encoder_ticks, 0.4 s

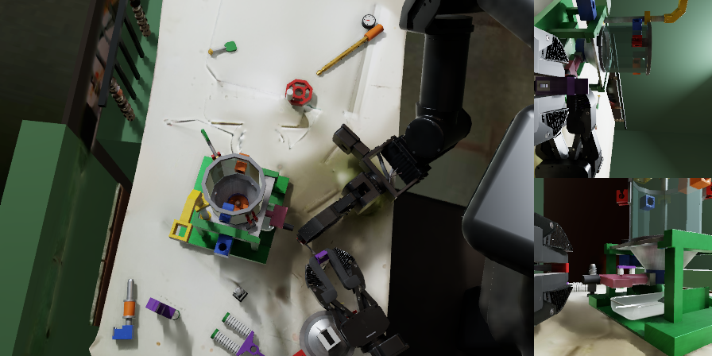R joints 131 -133 -52 -110 -146 -41 53, 289 -22 64, 63 78 -1, 1 -2 -100, 11. L joints -12 49 -88 -93 12 -47 34, 247 16 80, 71 -71 1, -71 -71 1, 20. Camera 304 198 1105, 8 -29 -96, -97 -26 0
3537,532,1459,795,387,1587,2650,11,1911,2607,1042,994,2184,1515,2440,20

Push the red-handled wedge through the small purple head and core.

3543,522,1469,786,395,1586,2645,0,1910,2606,1042,994,2185,1517,2439,6
